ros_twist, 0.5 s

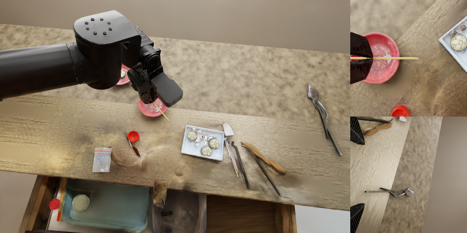R 261 -437 167, 74 32 -59, 37 -93 -3, 95. L 468 147 41, 0 0 -100, -71 71 0, 2. Camera 172 39 654, 37 4 -93, 10 -99 0

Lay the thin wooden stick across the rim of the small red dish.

right_twist: {linear: {x: 0.000, y: 0.000, z: 0.000}, angular: {x: 0.00, y: 0.00, z: 0.00}}
right_gripper: {position: 0.095}
left_twist: {linear: {x: -0.004, y: 0.000, z: 0.041}, angular: {x: 0.00, y: 0.00, z: 0.00}}
left_gripper: {position: 0.022}
